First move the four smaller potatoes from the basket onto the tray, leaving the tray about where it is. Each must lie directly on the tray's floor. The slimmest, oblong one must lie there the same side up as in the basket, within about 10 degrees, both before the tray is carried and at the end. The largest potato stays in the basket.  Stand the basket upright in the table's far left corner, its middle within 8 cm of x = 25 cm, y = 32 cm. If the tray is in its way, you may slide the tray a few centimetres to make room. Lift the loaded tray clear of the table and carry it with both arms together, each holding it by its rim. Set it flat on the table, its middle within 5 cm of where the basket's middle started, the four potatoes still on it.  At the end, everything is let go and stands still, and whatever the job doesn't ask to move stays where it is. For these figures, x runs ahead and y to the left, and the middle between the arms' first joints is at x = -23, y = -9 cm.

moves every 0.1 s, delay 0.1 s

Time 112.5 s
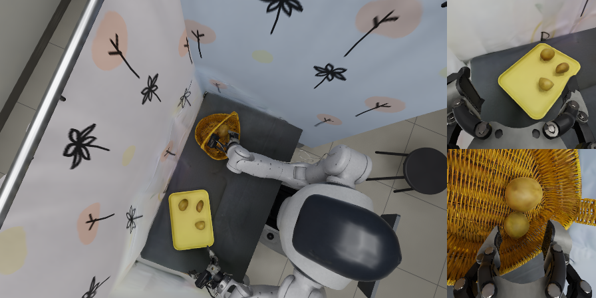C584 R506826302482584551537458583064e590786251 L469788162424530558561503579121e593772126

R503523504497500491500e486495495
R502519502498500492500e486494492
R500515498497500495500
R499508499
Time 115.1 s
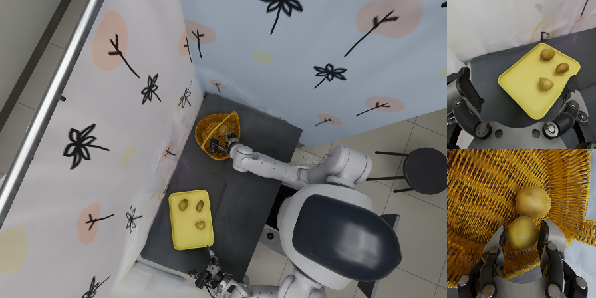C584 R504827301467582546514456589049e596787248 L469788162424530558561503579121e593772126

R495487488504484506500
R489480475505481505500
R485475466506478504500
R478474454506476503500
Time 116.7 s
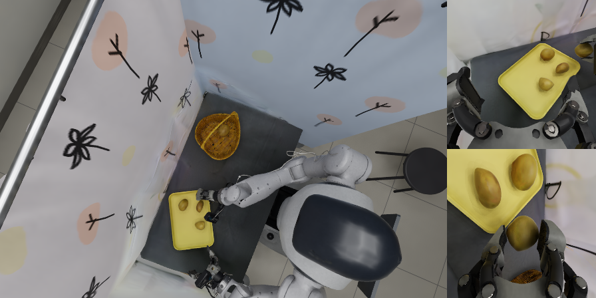C584 R468822221430570487430435528049e585784258 L469788162424530558561503579121e593772126

R472503441507478493500
R475505449505481494500e446465491
R479510459505485495500e452462490
R485516480505491497500
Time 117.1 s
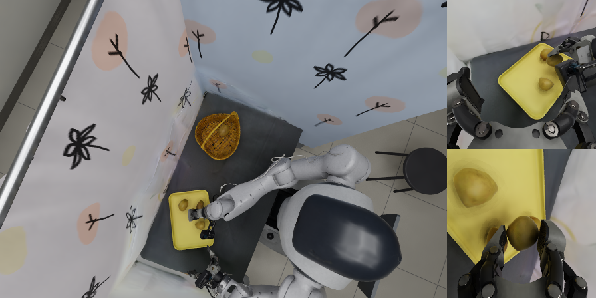C584 R459826198443578472419441502048e566774253 L469788162424530558561503579121e593772126

R491517491503496499500
R497511497
R499503500
R498498499
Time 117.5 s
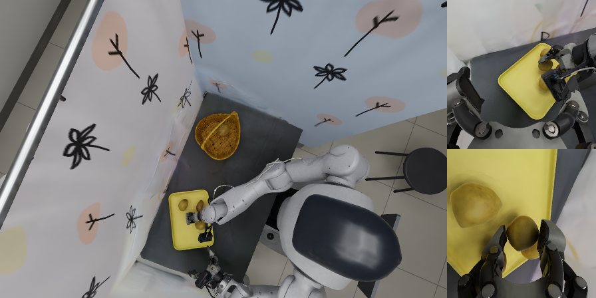C584 R457832194447580472418443495048e558767250 L469788162424530558561503579121e593772126

R499498500
hold
hold
hold
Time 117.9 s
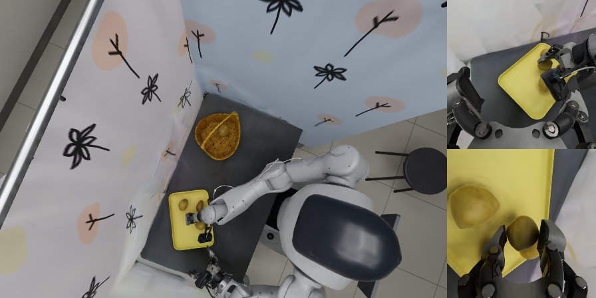C584 R456831194447580472418443495048e558767250 L469788162424530558561503579121e593772126

hold
R500507501502498500500
R500514501503497500500
R499514502503499499500
R499510500
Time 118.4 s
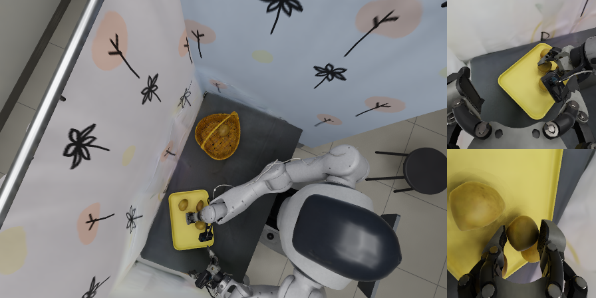C584 R457835195447581473418444491048e557766250 L469788162424530558561503579121e593772126

R499504499
hold
hold
hold
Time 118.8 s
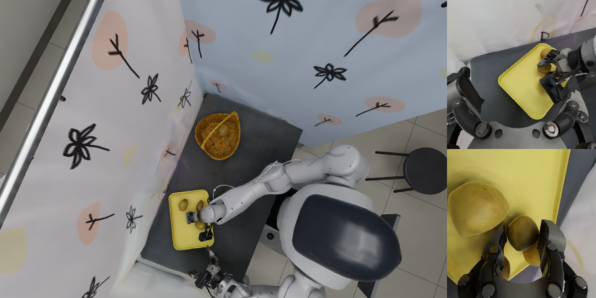C584 R456837195448581473418444491048e557765248 L469788162424530558561503579121e593772126

R500499499500499500514 L500500500500500500460
R500499499500499500509 L500500500500500500460
R500500500500500500505 L500500500500500500460
L500500500500500500460
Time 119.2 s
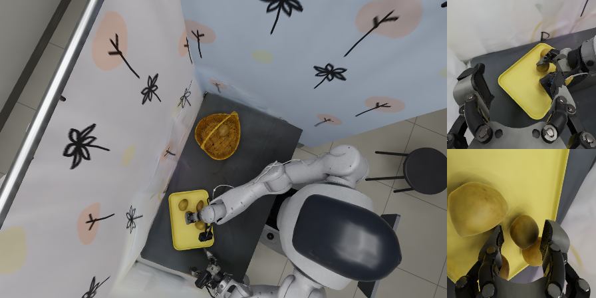C584 R456836195448581473418444490058e557765248 L469788162424530558561503579084e593772126

L500500500500500500460
L500500500500500500469
L500500500500500500485
L500500500500500500495
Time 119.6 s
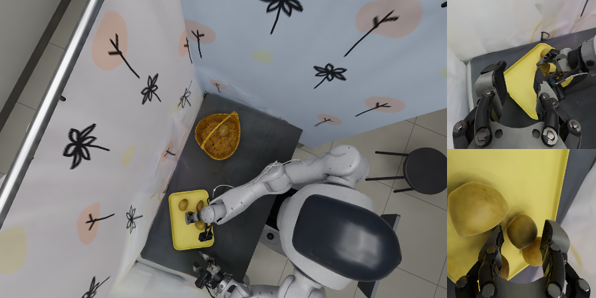C584 R456836195448581473418444490058e557765249 L469788162424530558561503579034e593772126

hold
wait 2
R502497501
R504494502
R509488502
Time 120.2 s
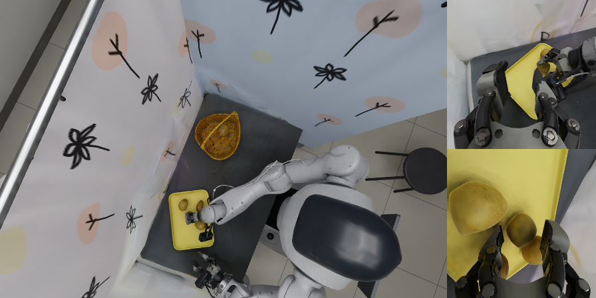C584 R457835195448581473418444490058e558767250 L469788162424530558561503579033e593772125

R512483503 Le500495488
R519475507498503500500 Le500494486
R525470512497505500500e521521524 L502501501
R531478521492512499500e530525526 L503506505497503499500
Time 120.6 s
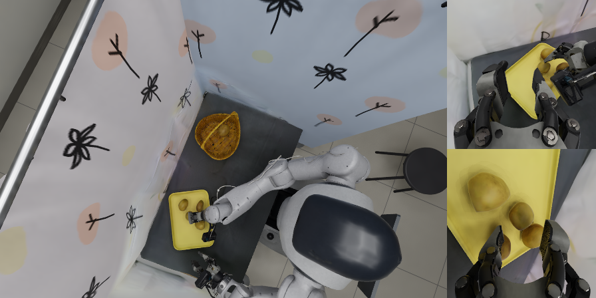C584 R463827197447581474417444493058e564772254 L469788162424530558561503579033e593771123

R534488532491517499500 L505512510494506498500
R538502536489521497500 L509519517490510496500
R539507536488523496500 L511524522487512494500e486492472
R540511537487523496500 L513529526485514494500e480492469
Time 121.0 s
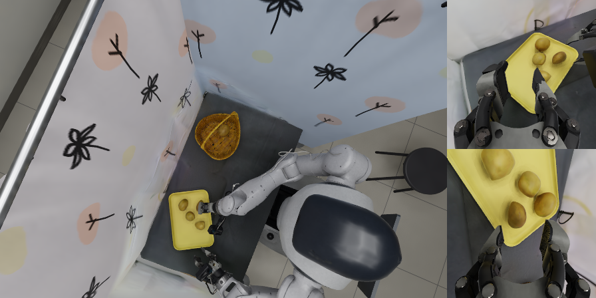C584 R476822209442579478418447522058e580782261 L472794166432540561569508572033e591770119

R539511537487523496500e550515509 L516533528483516493500
R540512538488523496500e549510508 L516533528483517493500
R539510538489523497500 L515531529484517494500
R540510537488523496500 L515528529484516494500
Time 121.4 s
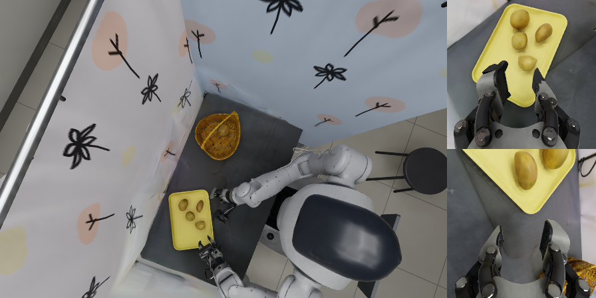C584 R492825226439578485433459562058e602788263 L479809178454564562586517548033e578770110

R540509536488523496500 L516524529484516493500e456498483
R540508536489524496500 L513525525486515494500e457497486
R541507534489524496500 L512531520488513495500
R540506533488523497500 L508530512493507497500
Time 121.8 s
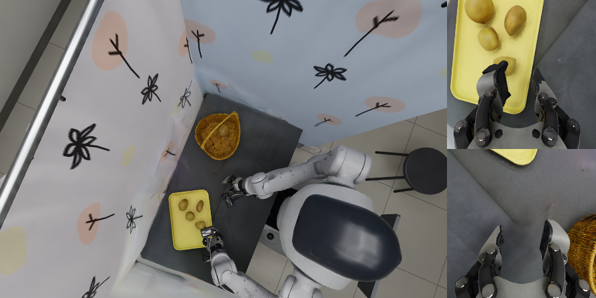C584 R505827239439579493454472584058e618788262 L484819187470578555595517527033e566770107

R540506533489523497500 L504525505497503499500
R540506533490524496500 L503515501e492495492
R539506530489524496500 L503506500e492492489
R537506528489523497500 L501502498
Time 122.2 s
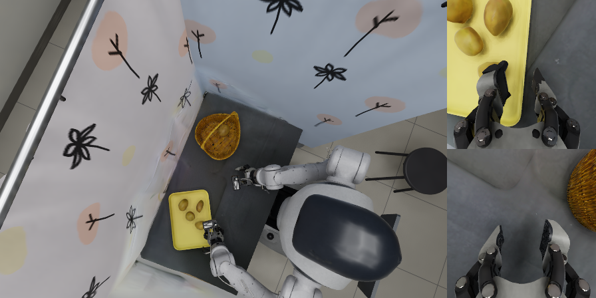C584 R520829252441581501486488598058e634784258 L485827190474581553596516522033e561771108

R535505527490522497500 L501502498
R528504521493516497500 L501502498
R520503515495512498500 L501502498
R510502508497507499500 L502502499
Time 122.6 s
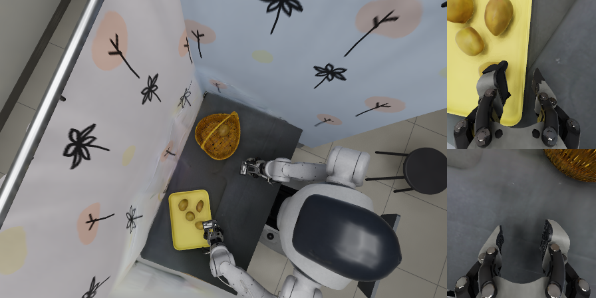C584 R533830263445583507515502599058e644779252 L485827190474581553596516522033e560770107

R503500503 L502501499e497496495
Le497497496
hold
hold
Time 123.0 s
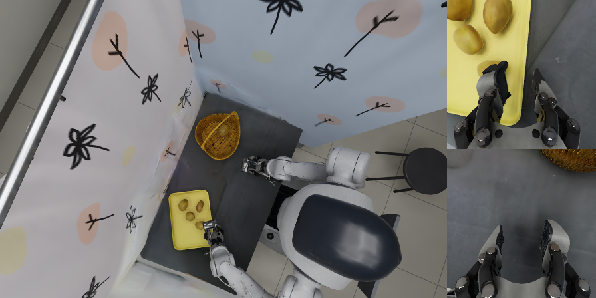C584 R534830264446584507516502599058e645779251 L485827189474581553596516522033e559769106

hold
L499508501
L498515501
L499520500
L499521500
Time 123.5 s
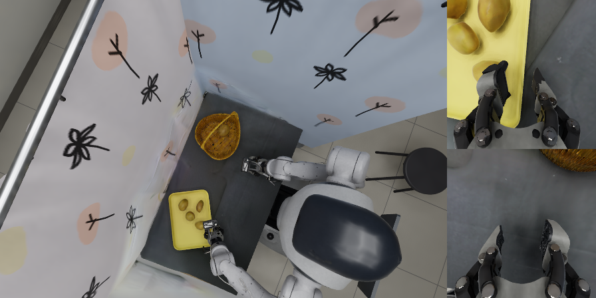C584 R534830264446584507517502599058e645779251 L485832190474581553596516522033e559770107

L499517500
L499513500
L498506500
L499502500
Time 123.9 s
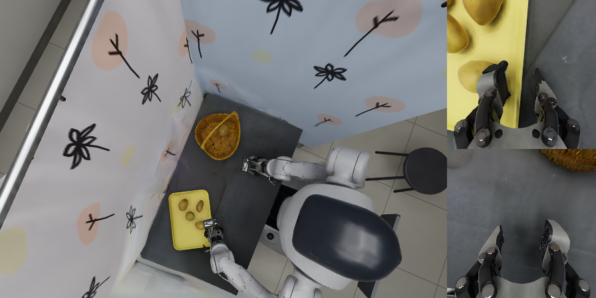C584 R534830264446584507517503599058e645779251 L485837190475581553596516522033e559771108

hold
hold
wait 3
L500500500500500500467
L500500500500500500467
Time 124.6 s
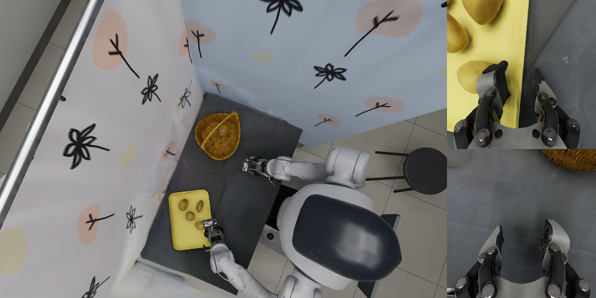C584 R534830264446584507517503599058e645779251 L485837190474581553596516522026e559771108

L500500500500500500481
L501501499500500499490
L501501499500500499490
L501501499500500500490
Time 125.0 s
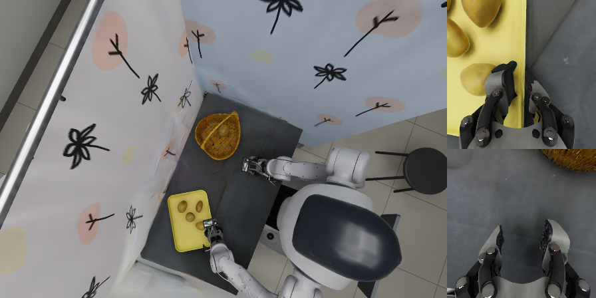C584 R534830264446584507517503599058e645779251 L485837190474581553596516522011e559771108

L504501503500498500490
L507501507500496500490
L512501512500494499490
L516501516500492499490
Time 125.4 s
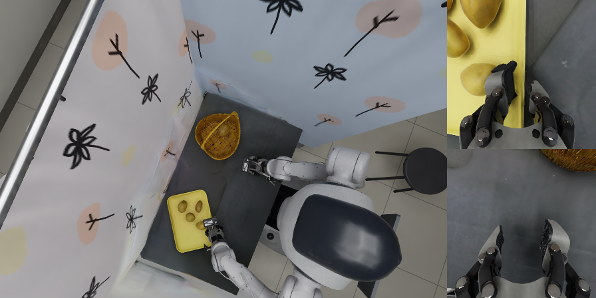C584 R534830264446584507517503599058e645779251 L485837191471581552595517527011e561772109

L520501519500492499490
L521501520501492499490
L521501520501491499491
L522501520501491499491
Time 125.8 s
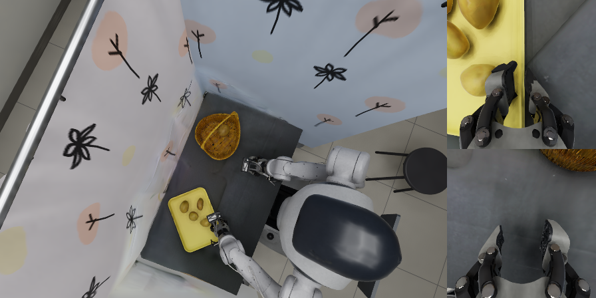C584 R534830264446584507517503599058e645779251 L491837199463581546589518541010e569775115

L521501520501492498491
L520501519501493498491
L517502515501495499491
L515502512501496499491
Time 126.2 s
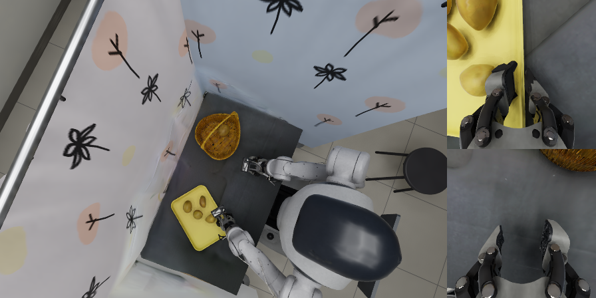C584 R534830264446584507517503599058e645779251 L496837205458580542585517550010e575776120

L510502507
L507502504
L505502501
L504502501
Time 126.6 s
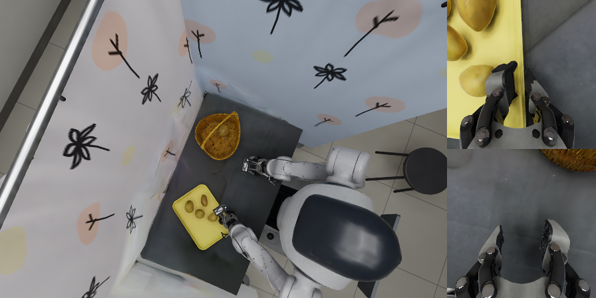C584 R534830264446584507517503599058e645779251 L498837207457580542583517553009e577777122

L504502501
L504502501
L504502501
L504502501
L504502501499500499530
L504502501499500499530
L502501501500501499522
L497498500500500500506
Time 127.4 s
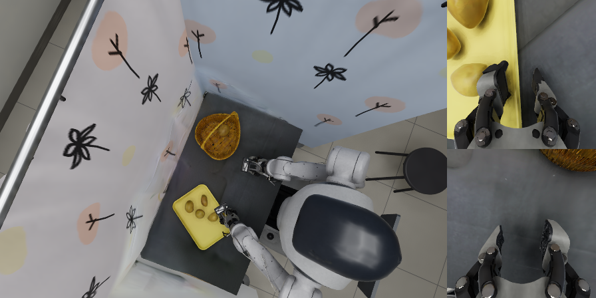C584 R534830264446584507517503599058e645779251 L501838207459581542584515552037e577777122

L496498499
L497498500
L498499500
L499495500
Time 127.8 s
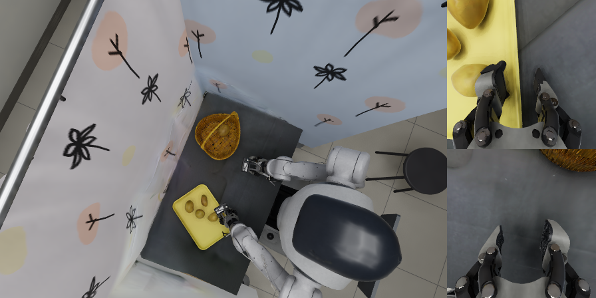C584 R534830264446584507517503599058e645779251 L500838207459581541584516552038e577777122

L499491500
L500486503501501502500
L500483505500502503500
L502474514499505506500
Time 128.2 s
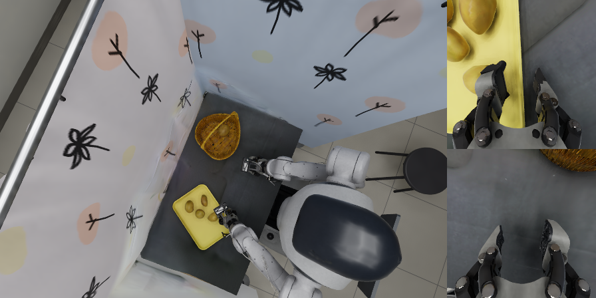C584 R534830264446584507517503599058e645779251 L499833208457580541583518552038e577777122

L502465525499507510500
L502460538498511516500
L503460546497514519500
L504459550498515520500
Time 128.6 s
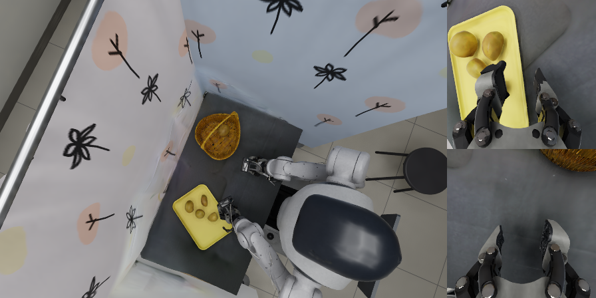C584 R534830264446584507517503599058e645779251 L499820218448573544584535541038e574778124

L504458550498514520500
L504456550497514520500
L504454549497515520500
L502454549497515520500
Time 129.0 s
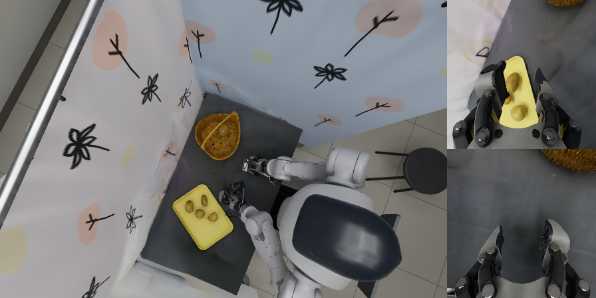C584 R534830264446584507517503599058e645779251 L500803237438558552576561523038e565782131

L502455549497514520500
L502457550497514520500e474504532
L503459551497514520500e473501532
L506462551498514520500
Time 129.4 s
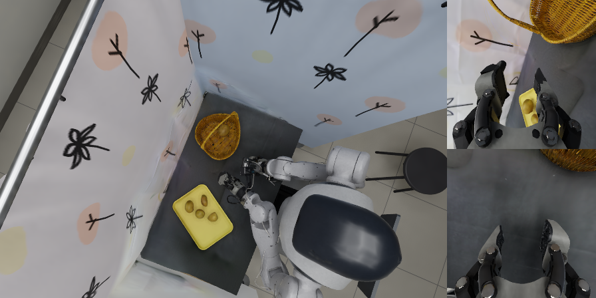C584 R534830264446584507517503599058e645779251 L501786256434542562558582505038e554784142

L509465551497514521500
L513470551497514522500
L515472552497515521500
L509480552497513518500
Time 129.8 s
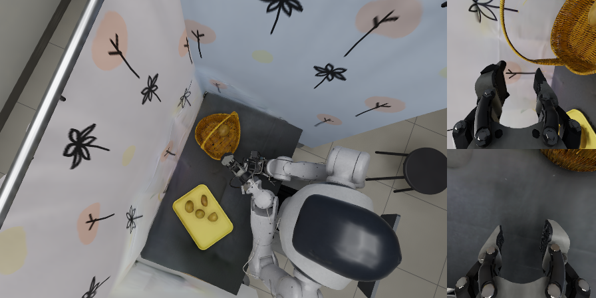C584 R534830264446584507517503599058e645779251 L504774276438525574530595493038e541781155

L501484552498510516500
L495494541498506510500
L491499530499503504500
L494501515
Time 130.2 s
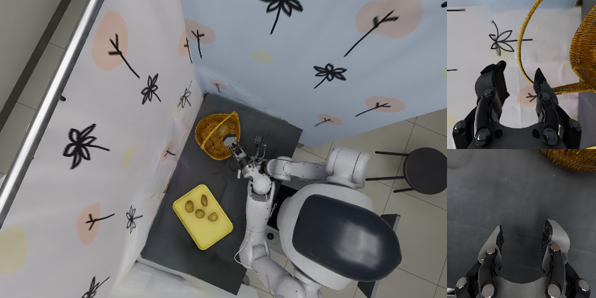C584 R534830264446584507517503599058e645779251 L503769295444517581511599487038e532776167

L498500505
hold
hold
hold
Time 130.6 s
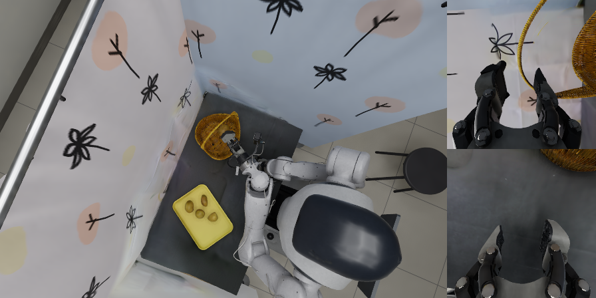C584 R534830264446584507517503599058e645779251 L503769296444516581510599487038e531775170

L496501506
L491502512
L485503518
L483504521
L483504521
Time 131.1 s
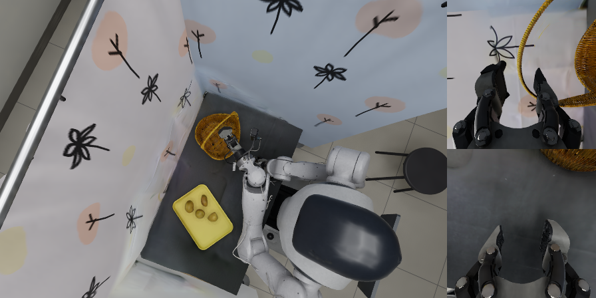C584 R534830264446584507517503599058e645779251 L499771302444516581511599487038e530773173

L485504520
L488503516
L491502512
L495501506
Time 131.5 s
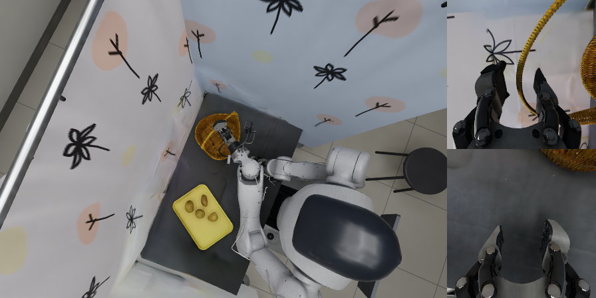C584 R534830264446584507517503599058e645779251 L493772309444516581510599487038e529770180

L499500502
hold
hold
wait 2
R500500500500500500474 L500501500500500501462
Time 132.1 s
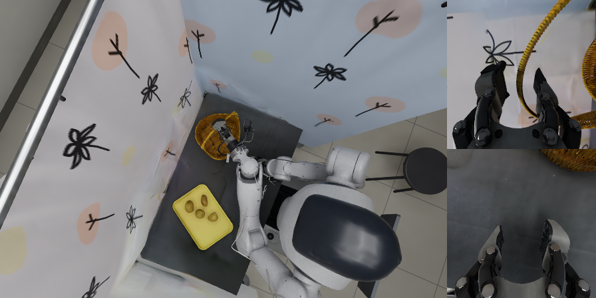C584 R534830264446584507517503599058e645779251 L493772310444516581510599487038e529769181

R500500500500500500474 L500501500500500501462
R500500500500500500484 L500501500500500500476
L500501500500501500492
L500501500500501500492
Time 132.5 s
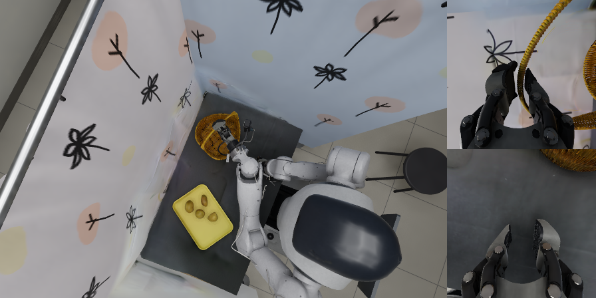C584 R534830264446584507517503599032e645779251 L492772310444516581510599488009e529769181

L500501500500500500492
hold
L500493498
L499486497
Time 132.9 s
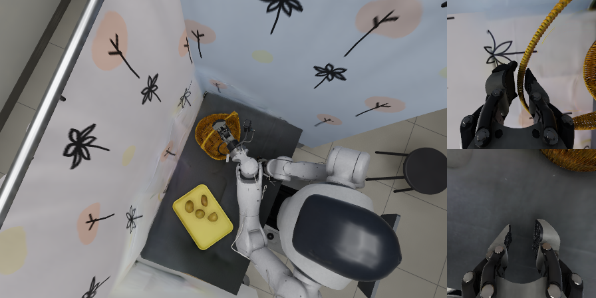C584 R534830264446584507517503599032e645779251 L492772310444516581510599487009e528769181

L495476489501498500492
L490467481502496501492
L485468468502494501493
L480474457502493500493
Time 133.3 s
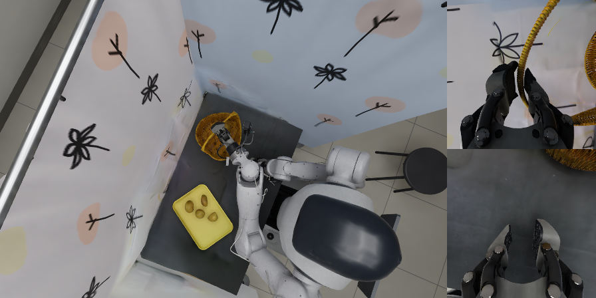C584 R534830264446584507517503599032e645779251 L490765304441517579510599486008e527770177

L476481448502491500493
L475484443502490501493
L475487442501491501493
L474488441501491500493
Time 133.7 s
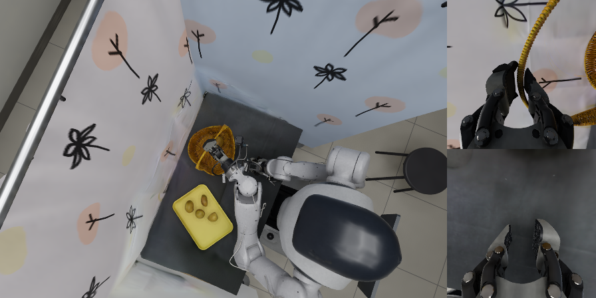C584 R534830264446584507517503599032e645779251 L481759283432517571512599488008e527774165

L474487441502490500493
L475487441502490501493
R490500495500497500500 L475487441501490501493
R481499491500494500500 L474487440501490501493
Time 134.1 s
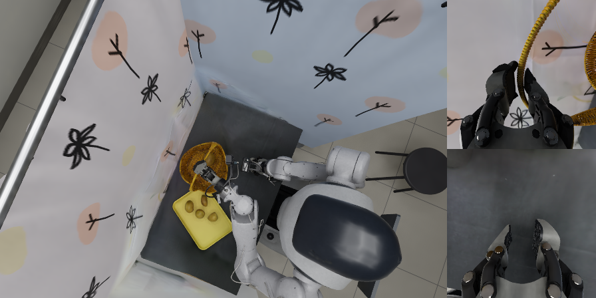C584 R533830263446584507516503599032e643779251 L471756260423517562514598490008e528776150

R465497485499490501500 L474487440501490501493
R455496480499487502500 L475488440501490501493
R446494478499485503500 L475489439501490501493
R443494476499484502500 L475491439501490501493
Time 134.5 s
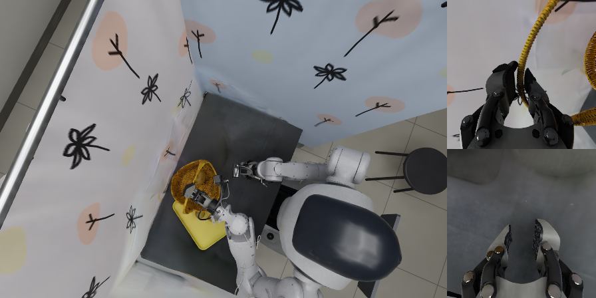C584 R520830256445584497500504600032e631785254 L461753236416517551515598492008e530776136

R441494477499484502500 L474492438501489502493
R440494476499484502500 L475493439501489502493
R440495476499484502500 L476495439500490501493
R441494475499484502500 L476497439500490501493
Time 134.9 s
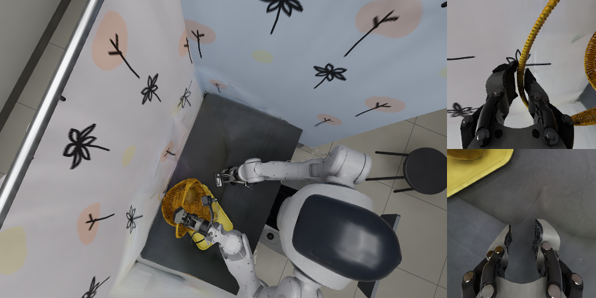C584 R498829246446582482477506597032e608788257 L451753212409517539516598494008e534773122

R441491476499484502500 L475498439500489502493
R441489476499484502500 L475500440500489501493
R441488477499484502500 L474504440500489501493
R443489476499484502500 L473507439500488502493
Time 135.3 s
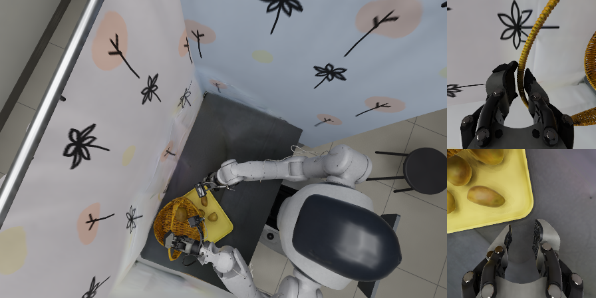C584 R472826234452580466451508587032e581782259 L439754185404517523517599497008e540769110

R451495480499487501500 L475512444500489501493
R459501484500489501500 L477514450500491501493
R475510491500493500500e469476508 L481516462500493501493
R487515496501497500500e482485508 L484517470500495501493
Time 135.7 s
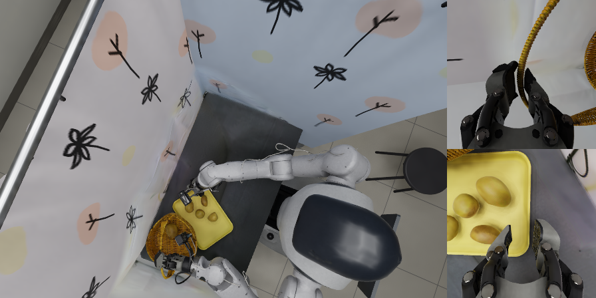C584 R456826226456578456438509578032e563772261 L430762166402517511517599500008e545766104

R496512502 L489514482
R500505503 L491511487
L495503494
L498497497
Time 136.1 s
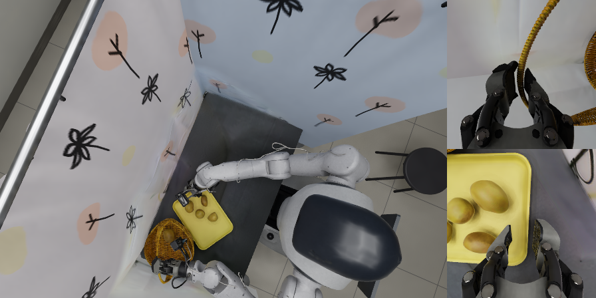C584 R455829226457579457438508578032e560770262 L427768161402517509518598500008e546766103

L499494499
L499494499
L499494499
L499495500
L500497500
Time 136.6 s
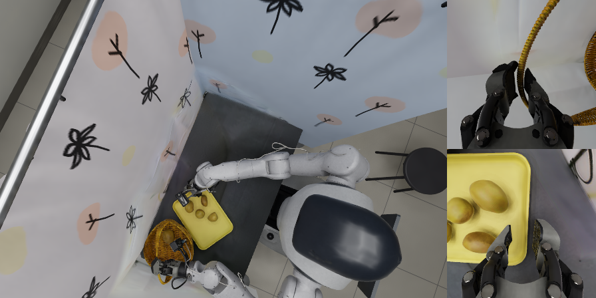C584 R455829227457579457438508578032e560770262 L427768161402517509517599500008e547765103

L500497500
hold
hold
hold
